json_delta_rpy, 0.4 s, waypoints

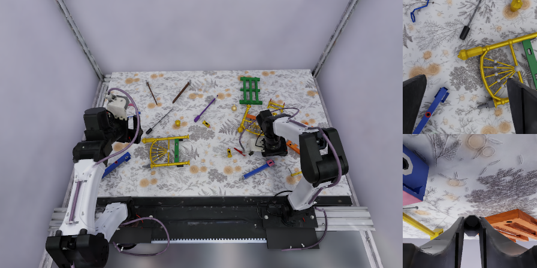R 265 -322 32, 0 -28 -96, 100 2 0, 16. L 279 290 215, 80 -19 -56, -23 -97 1, 85. Camera -180 10 949, 51 2 -86, 0 -100 -2

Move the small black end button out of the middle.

{"right": {"position": {"x": 0.7, "y": 3.6, "z": -12.5}, "rotation": {"roll": -9.7, "pitch": -0.7, "yaw": 0.1}, "grip": 0.00}, "left": {"position": {"x": 0.1, "y": 0.0, "z": 0.2}}}
